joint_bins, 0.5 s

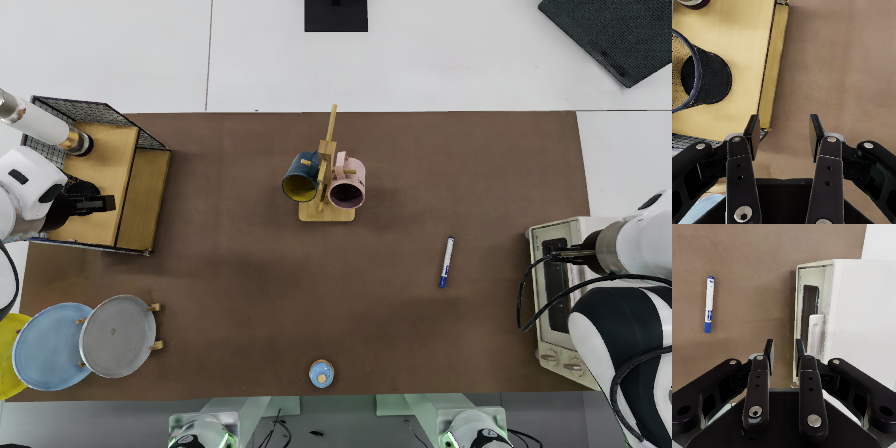R joints 1 -11 0 -113 -13 101 6, 501 -438 291, 0 -22 -98, -2 -97 22, 25. L joints 5 -3 -2 -108 1 121 3, 615 459 293, 27 7 -96, 5 -100 -6, 45. Camera 479 12 882, 15 -1 -99, -2 -100 1

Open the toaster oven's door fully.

126 110 145 79 69 131 166 65 137 126 139 101 123 197 123 130
